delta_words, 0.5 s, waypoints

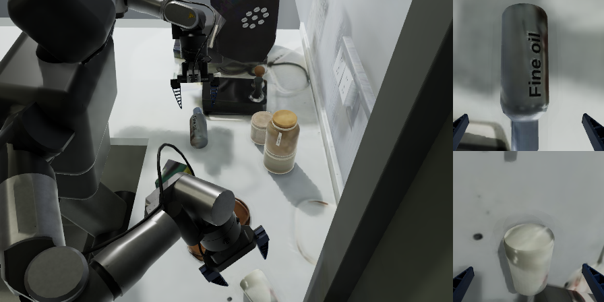R 42 814 413, 32 95 -1, 83 -27 49, 100. L -102 825 1018, 4 87 -50, -100 -1 -9, 100. Camera 912, 0 72 70, 100 0 0

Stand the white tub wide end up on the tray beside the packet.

R right 8 down 6 near 6 tipnear 2 ccw 1 close 2 L right 0 tipaway 0 open 1
